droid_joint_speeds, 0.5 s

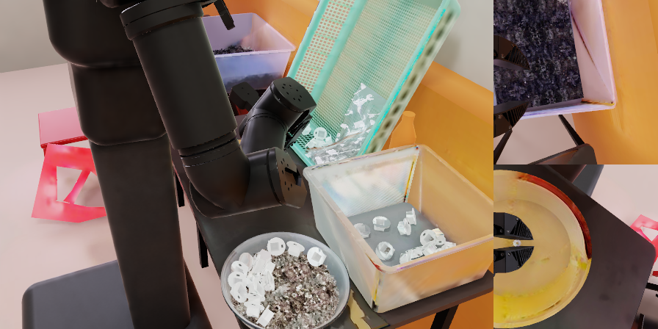R joints -14 -25 57 -106 35 27 74, 234 38 42, -22 45 -87, 90 43 -1, 8. L joints 17 78 17 -89 48 54 -33, 411 593 202, 41 -11 -91, -26 -96 0, 44. Camera -104 -782 686, 31 75 -58, 92 -39 0

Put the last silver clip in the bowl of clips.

[0.10, -0.13, -0.15, -0.28, 0.00, 0.20, 0.07, 1.00, 0.00, 0.00, 0.00, 0.00, 0.00, 0.00, 0.00, 0.52]
